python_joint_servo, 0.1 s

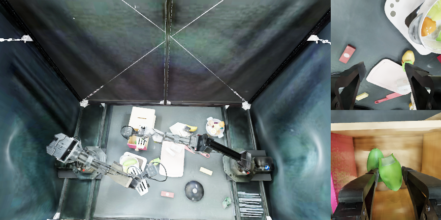R joints -14 57 -56 -3 69 -5, 156 162 44, 12 31 -94, 99 -14 8, 35. L joints -24 -2 20 16 60 -60, -102 112 143, 14 -26 -95, 87 49 0, 61. Camera -203 10 1244, 43 -1 -90, 1 -100 1
right.servo_j([-0.240, 0.994, -0.974, -0.051, 1.202, -0.082])
right.gripper.move(0.035)
left.servo_j([-0.413, -0.039, 0.355, 0.287, 1.051, -1.054])
left.gripper.move(0.061)

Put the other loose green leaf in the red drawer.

right.servo_j([-0.238, 0.981, -0.972, -0.054, 1.187, -0.079])
right.gripper.move(0.000)
